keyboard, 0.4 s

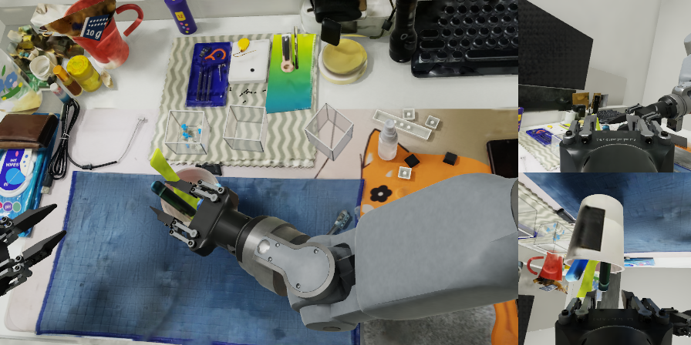R -258 718 279, -80 34 50, -50 10 -86, 38. L -390 668 234, 86 -8 51, 49 -18 -85, 47. Camera 855, -16 91 39, 99 17 0

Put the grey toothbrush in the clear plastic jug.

R> d30 r26 s28 k9 e8 l5
